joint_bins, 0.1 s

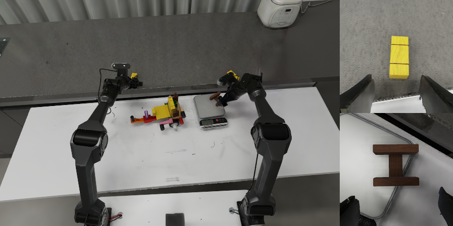R joints -4 119 -100 14 58 -42, 492 -283 100, 30 17 -94, 55 -83 3, 87. L joints -9 124 -107 -1 32 -1, 589 192 149, 71 -10 -70, -14 -99 0, 49. Camera -98 10 933, 53 -1 -85, -5 -100 -2

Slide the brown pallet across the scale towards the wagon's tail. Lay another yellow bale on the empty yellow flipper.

128 128 129 128 127 128 226 128 128 128 128 128 128 129
